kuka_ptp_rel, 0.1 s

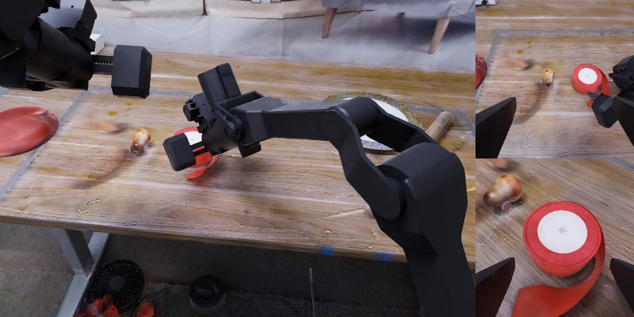R joints 38 130 98 -12 0 0, 475 122 63, 58 44 -69, 62 -79 1, 86. L joints -1 70 74 -45 -1 -1, 352 245 269, 75 0 -66, 0 -100 -1, 86. Camera -98 12 536, 75 5 -66, 9 -100 2

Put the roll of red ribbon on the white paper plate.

R: PTP_REL {A1 0.05, A2 0.67, A3 0.52, A4 0.13, A5 0.04, A6 0.03}
R: GRIP(86.0)
